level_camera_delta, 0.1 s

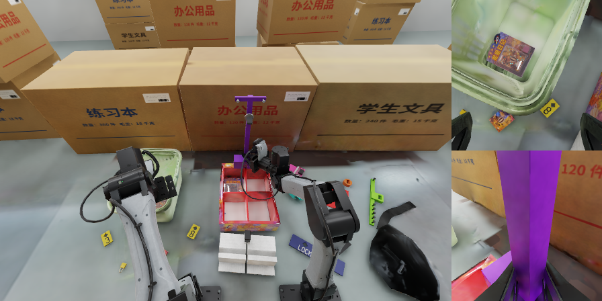R 81 648 580, -68 21 70, 72 5 69, 25. L -245 547 316, -17 89 42, 92 -1 39, 98. Camera 822, -2 73 68, 100 2 0

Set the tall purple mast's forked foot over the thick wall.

R501509501501499499481 L500500500500500500500
